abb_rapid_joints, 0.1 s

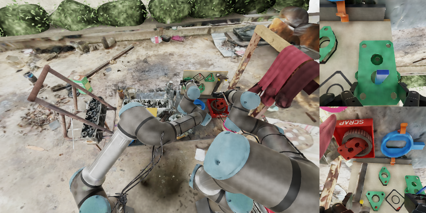R joints 54 -97 131 -170 -67 -21, 558 -419 271, 77 -7 -64, 9 100 0, 88. L joints 37 -35 62 -173 -51 -23, 793 -260 201, 89 -14 -43, 16 99 0, 70. Camera -43 26 924, 63 -4 -77, -8 -100 -2
T_ROB_R: MoveAbsJ [53.6,-96.8,131.4,-170.4,-66.7,-21.1], vmax, fine, tool0;
T_ROB_R: g_MoveTo 87.6;
T_ROB_L: MoveAbsJ [36.6,-34.9,62.1,-173.5,-51.1,-22.7], vmax, fine, tool0;
T_ROB_L: g_MoveTo 69.9;

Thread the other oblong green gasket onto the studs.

T_ROB_R: g_MoveTo 87.4;
T_ROB_L: MoveAbsJ [36.1,-36.0,63.8,-173.9,-50.7,-23.0], vmax, fine, tool0;
T_ROB_L: g_MoveTo 29.4;
